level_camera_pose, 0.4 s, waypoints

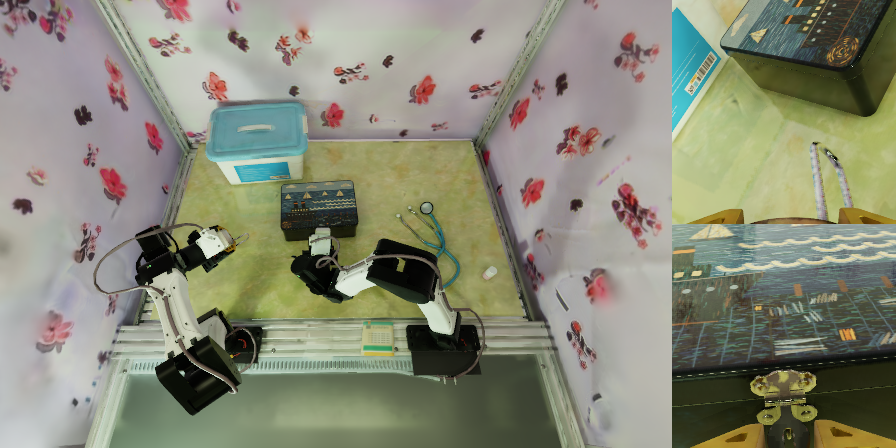R -48 880 460, -3 25 97, 100 1 3, 14. L -291 765 394, 55 46 69, 55 43 -72, 29. Camera 950, 0 87 50, 100 0 0
R488720365497525597600501503014 L427691349555546569555543428029

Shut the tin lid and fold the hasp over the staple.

R488720365497525597600501503040 L427691349555546569555543428019
